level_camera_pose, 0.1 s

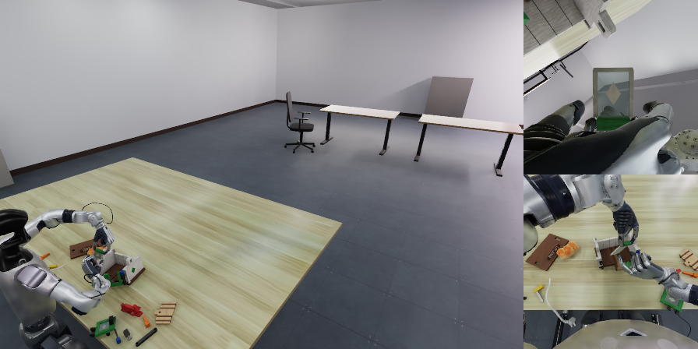R -789 909 1065, -8 3 100, -84 -54 -5, 53, tips 0 64 137, 2 131 133, -11 81 87, -26 81 86, -39 85 77. L -782 885 1094, -42 73 -54, 85 52 4, 37, tips 1 73 135, 0 125 135, 12 82 88, 27 82 88, 40 85 79. Camera 1109, 0 41 91, 100 0 0
R303727516492503600416446495053t500500500i500500500m500500500r500500500l500500500 L305721524458573446585552504037t500500500i500500500m500500500r500500500l500500500

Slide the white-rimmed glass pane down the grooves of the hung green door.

R302727514491503600416446494058 L305721524458573446585552504000
